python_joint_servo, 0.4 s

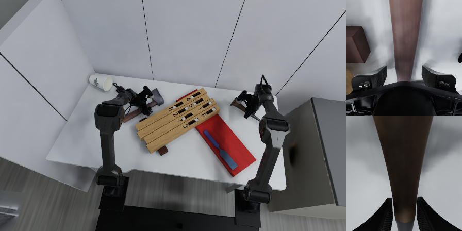R joints -4 129 -102 -4 63 -59, 456 -347 51, 2 -4 -100, 83 -56 4, 26. L joints -1 126 -75 -37 32 80, 448 234 17, 27 -32 -91, 76 65 0, 72. Camera -152 46 1089, 46 3 -89, 10 -99 2
right.servo_j([-0.067, 2.245, -1.777, -0.072, 1.096, -1.023])
right.gripper.move(0.026)
left.servo_j([-0.020, 2.194, -1.315, -0.654, 0.566, 1.388])
left.gripper.move(0.072)

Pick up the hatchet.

right.servo_j([0.090, 1.852, -1.301, -0.137, 0.388, -0.597])
right.gripper.move(0.000)
